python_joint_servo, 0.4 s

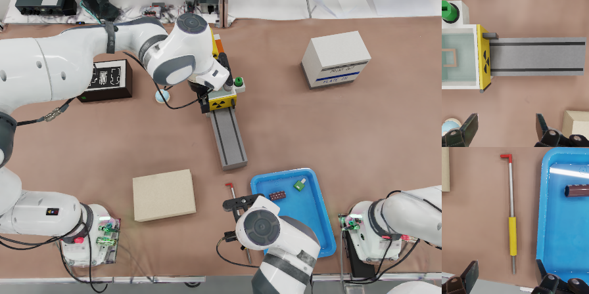R joints 7 -45 85 -137 52 120 48, -50 -54 175, 0 0 -100, 22 -98 0, 71. L joints -3 12 -49 -113 12 121 21, 384 87 255, 0 0 -100, -98 -21 0, 70. Camera -86 18 1053, 35 1 -94, -1 -100 -1
right.servo_j([0.130, -0.779, 1.481, -2.383, 0.901, 2.090, 0.838])
right.gripper.move(0.071)
left.servo_j([-0.060, 0.202, -0.855, -1.974, 0.201, 2.114, 0.362])
left.gripper.move(0.070)

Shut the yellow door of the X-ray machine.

finish()
